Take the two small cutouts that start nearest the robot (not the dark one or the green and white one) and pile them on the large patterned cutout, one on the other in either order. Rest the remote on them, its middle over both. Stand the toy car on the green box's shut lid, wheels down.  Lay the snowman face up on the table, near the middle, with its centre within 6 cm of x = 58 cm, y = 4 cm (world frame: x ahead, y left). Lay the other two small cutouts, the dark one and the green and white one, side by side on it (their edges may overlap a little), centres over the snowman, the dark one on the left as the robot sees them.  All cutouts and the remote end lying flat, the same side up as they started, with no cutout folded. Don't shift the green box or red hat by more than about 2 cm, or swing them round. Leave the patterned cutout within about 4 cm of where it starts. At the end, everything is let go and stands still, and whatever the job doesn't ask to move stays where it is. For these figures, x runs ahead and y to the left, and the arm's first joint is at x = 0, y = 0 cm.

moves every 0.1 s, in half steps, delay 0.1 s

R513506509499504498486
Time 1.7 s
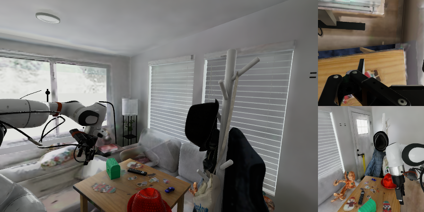C507 R388609469466594492428479566089e355541369

R527510518499508496486
R550520533500514492488
R571528543499520488500
R565524537497518488500
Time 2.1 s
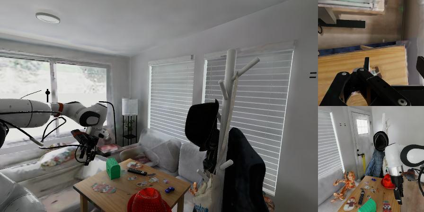C507 R393612472468595495430480569075e356540371

R569524542497518488500
R574522547496520486500
R580522552496522485500
R584524555496524485500
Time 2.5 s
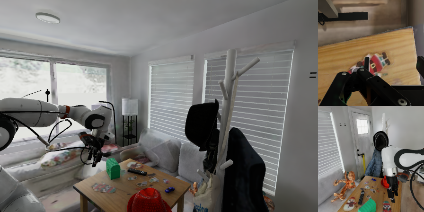C507 R402616478472596497436484575075e360538377

R587526558496524485500
R587526558496524485500
R587528558496524485500
R587528558496524485500
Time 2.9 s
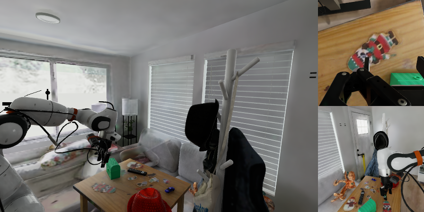C507 R414621485479598499444489582075e364537385

R585526558496522486500
R585526558496522486500
R588526560496524486500
R587528558496524485500
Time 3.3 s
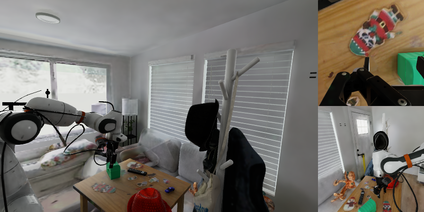C507 R425626493486599500452493588075e370536393

R588528560496524485500
R586530560498524486500
R586528560498524486500
R584534559499524488500
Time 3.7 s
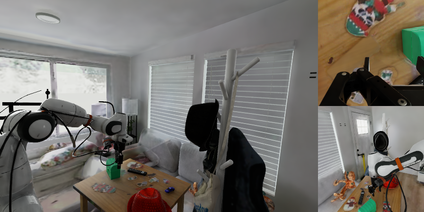C507 R437631500493600501462497593075e377537401

R583540557497522488500
R581544556497522488500
R574556553498520492500
R566562549498518494500
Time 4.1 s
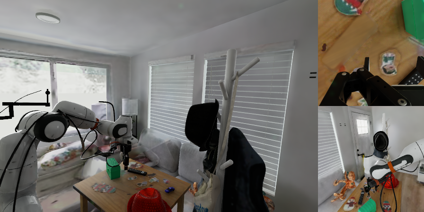C507 R447637507498600500472499596075e384540409

R561564542499516496500
R547548531499512498500
R540540527499512498500
R537532521499510498500
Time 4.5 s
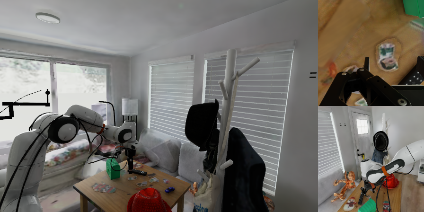C507 R453647512499600500478500597075e391543416

R534528518499508496500
R531526517499508498500
R526524514499508498500
R523516510499506498500
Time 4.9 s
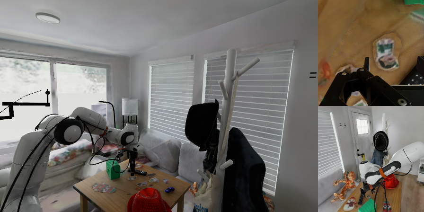C507 R456651514499600500481500598075e394545419

R523514510
R521512509
R523514509501506496500
R523516509501506496500
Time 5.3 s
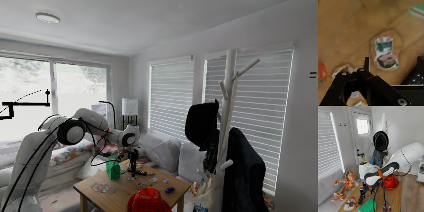C507 R457653515499600500482500598075e395546421

R520514507
R518510506
R516504504
R514500505
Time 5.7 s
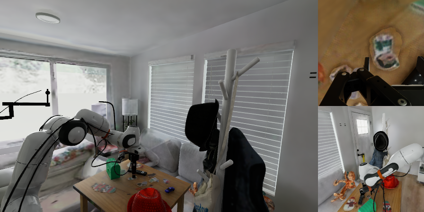C507 R458655515499600500483500598075e396547421

R514498505
R513500503
R511500503
R507502502
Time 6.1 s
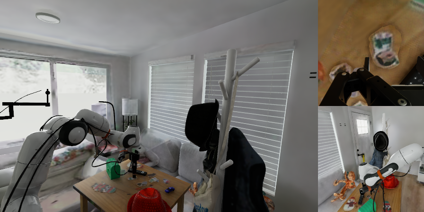C507 R459654515500600500484500599075e396547422

R504502501
hold
hold
hold
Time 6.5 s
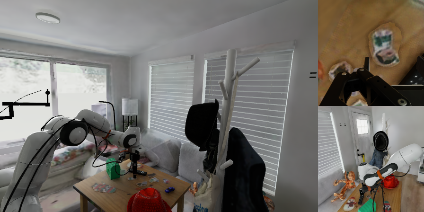C507 R460655516500600500484500599075e397547422

hold
R495500495
R490504492
R487506489
R483508484
R478508481
R476508479
R476504477
R473502476
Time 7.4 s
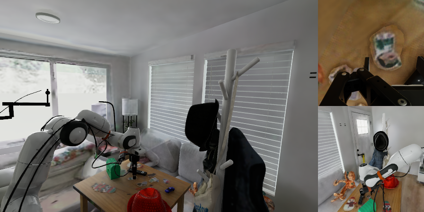C507 R459657515500600500484500599075e396547422

R471498475
R468498473
R471498477
R475500482
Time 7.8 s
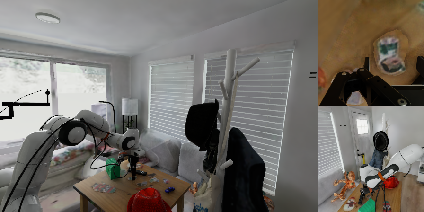C507 R458658513500600500484501599075e396547421

R478502485
R480504487
R480504489
R482504488
